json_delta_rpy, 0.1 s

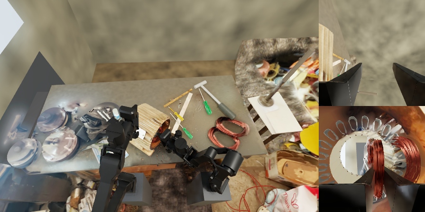R 254 69 101, 67 71 -22, -13 -19 -97, 8. L 259 161 363, 95 -26 -16, 15 -5 99, 47. Camera -119 45 990, 54 2 -84, -1 -100 -3

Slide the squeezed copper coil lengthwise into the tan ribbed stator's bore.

{"right": {"rotation": {"roll": 0.2, "pitch": -0.1, "yaw": 0.0}, "grip": 0.00}}
